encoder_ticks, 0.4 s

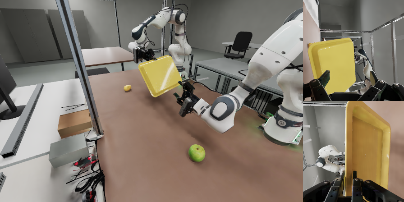R joints 31 7 -24 -122 82 91 -37, 478 -186 372, -21 96 -19, 0 -19 -98, 15. L joints 7 28 -24 -131 -117 95 76, 497 128 283, 17 -94 29, -5 29 96, 84. Camera 964 732 624, -38 -78 -50, -90 44 -1
2399,2128,1779,655,2982,3089,1626,15,2127,2362,1770,558,719,3128,2908,84

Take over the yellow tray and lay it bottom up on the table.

2308,2377,1842,791,3246,2837,1535,0,2127,2362,1770,558,719,3128,2908,84
